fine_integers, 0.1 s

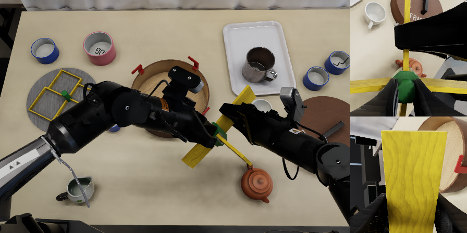R 261 -120 241, 58 66 -49, -14 -51 -85, 46. L 224 -65 260, 10 -69 -72, -65 -60 48, 18. Camera 8 -16 849, 37 3 -93, 3 -100 -1
26075,-11977,24140,-20682,5174,-5751,4635,22411,-6486,26039,22919,-7924,4526,1779

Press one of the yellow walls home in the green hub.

26075,-11977,24140,-20686,5186,-5772,5829,22472,-6481,26127,22882,-7936,4572,64
